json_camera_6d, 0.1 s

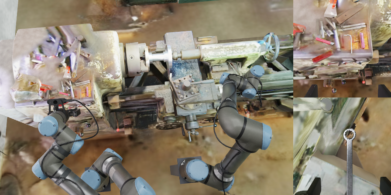R 626 -55 1713, -7 33 94, 55 80 -24, 87. L -412 66 1269, -5 -19 98, 100 -8 3, 88. Camera 1410, 0 -29 -96
{"right": {"position": [0.626, -0.055, 1.713], "rotation": [0.830, -0.502, 0.242, 0.552, 0.799, -0.237], "gripper": 0.087}, "left": {"position": [-0.412, 0.066, 1.269], "rotation": [-0.072, -0.979, -0.192, 0.996, -0.080, 0.033], "gripper": 0.088}}

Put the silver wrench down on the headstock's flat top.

{"right": {"position": [0.627, -0.048, 1.729], "rotation": [0.829, -0.503, 0.243, 0.554, 0.798, -0.236], "gripper": 0.045}, "left": {"position": [-0.412, 0.066, 1.269], "rotation": [-0.072, -0.979, -0.192, 0.996, -0.080, 0.033], "gripper": 0.088}}
